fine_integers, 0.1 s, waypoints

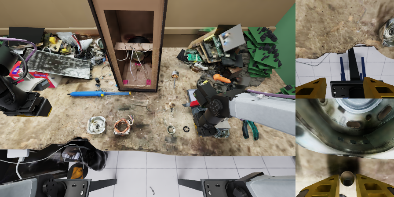R 223 -235 17, -2 -1 -100, -99 -11 2, 14. L 228 356 181, -1 0 -100, 0 -100 0, 38. Camera 52 -8 556, 53 0 -85, 0 -100 0
22329,-23532,1723,23272,-20801,-149,1354,22816,35646,18059,31407,47,-104,3750

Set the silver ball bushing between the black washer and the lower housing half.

22617,-23528,2072,23177,-21050,-132,0,22815,35698,18089,31466,-19,-180,3738
